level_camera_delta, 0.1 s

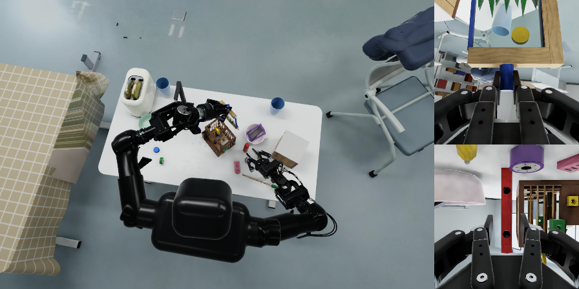R 167 1365 352, -54 37 76, -81 0 -58, 38. L 40 1109 496, 72 56 41, -59 19 79, 16. Camera 1444, -1 96 28, 100 1 0

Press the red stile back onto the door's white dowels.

R495504506500495500501 L500500500500500500487
